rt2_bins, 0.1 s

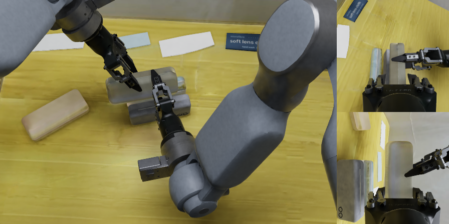R 538 -59 158, 95 4 -29, 29 -1 96, 60. L 544 -22 180, -29 -42 -86, -95 4 30, 55. Camera 96 21 1005, 39 -10 -91, -25 -97 0

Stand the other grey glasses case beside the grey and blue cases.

0 128 128 128 128 128 128 206 128 128 129 128 128 128 222
